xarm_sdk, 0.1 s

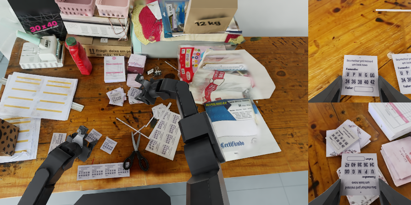R 574 -121 46, 27 65 -71, 92 -39 -1, 49. L 384 92 13, 58 -43 -69, -59 -81 0, 49. Camera 148 -87 821, 44 -12 -89, -9 -99 8
right.set_servo_cartesian([573.7, -121.2, 46.3, -179.0, -45.0, 66.3])
right.set_gripper_position(418)
left.set_servo_cartesian([384.1, 91.6, 12.9, 180.0, -46.2, -36.0])
left.set_gripper_position(416)

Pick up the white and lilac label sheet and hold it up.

right.set_gripper_position(326)
left.set_servo_cartesian([383.7, 91.7, 23.1, 179.9, -45.3, -35.9])
left.set_gripper_position(352)
